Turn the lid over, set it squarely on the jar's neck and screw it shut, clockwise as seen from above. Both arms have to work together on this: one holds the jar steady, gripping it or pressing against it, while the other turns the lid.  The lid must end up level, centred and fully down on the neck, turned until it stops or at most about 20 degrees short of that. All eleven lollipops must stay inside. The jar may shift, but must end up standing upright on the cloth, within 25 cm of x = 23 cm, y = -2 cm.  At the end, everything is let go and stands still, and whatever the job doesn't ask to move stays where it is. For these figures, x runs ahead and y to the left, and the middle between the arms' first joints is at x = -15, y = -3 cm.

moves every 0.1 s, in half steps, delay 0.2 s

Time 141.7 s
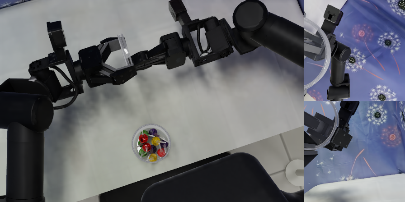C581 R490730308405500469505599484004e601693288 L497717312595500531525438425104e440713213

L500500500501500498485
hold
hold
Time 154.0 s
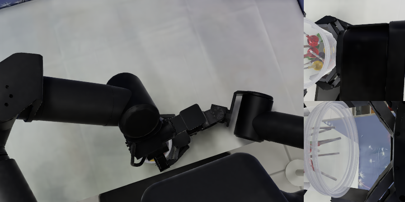C581 R497770261410521461460500592098e609711258 L503759264501600500542499409104e441654268

L502498501502554501490e504518499
L502496501502552501490e497522497
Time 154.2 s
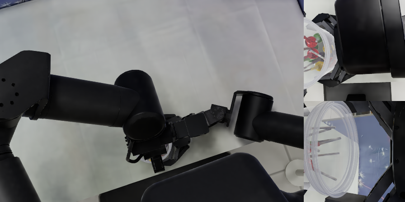C581 R497770261410521461460500592098e609711258 L503759264500600499523499403104e443653269

L505502497499546498490
L502502499500546500490
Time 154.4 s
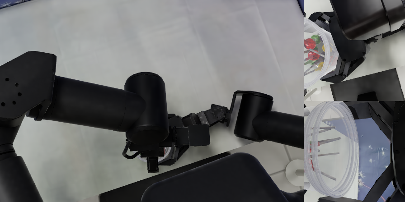C581 R497770261410521461460500592098e609711258 L503759264500600500502500400104e444654269

L501500498500546500490
L501496498500546500490e503480503
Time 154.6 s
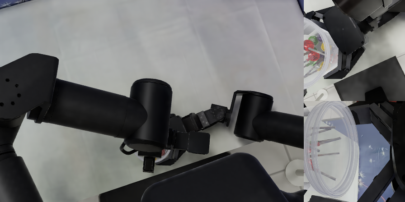C581 R497770261410521461460500592098e609711258 L503759264500600499485499401104e445653269

L501494498500548500490e498480499
L501500498501550498490
